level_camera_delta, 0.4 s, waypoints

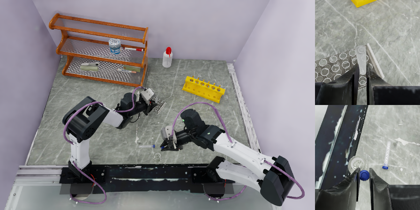R 69 819 266, -86 46 -20, -24 -2 97, 14. L 38 881 531, 80 21 56, 57 -2 -82, 10. Camera 948, 5 86 51, 100 -6 0

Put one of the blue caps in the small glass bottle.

R505515488498496498486 L497493507506497495490
